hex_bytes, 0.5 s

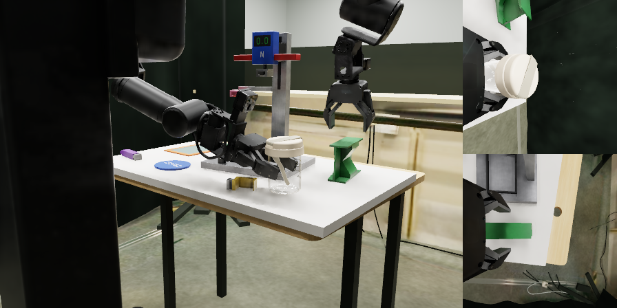R 300 153 1026, 9 98 16, 85 1 -53, 81. L 116 217 852, 75 34 -57, -61 4 -79, 71. Camera 276, 0 21 98, 100 0 0

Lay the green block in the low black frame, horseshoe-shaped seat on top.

8107F98107F77FF7F53D17F07FC8057FF7FA7F779C
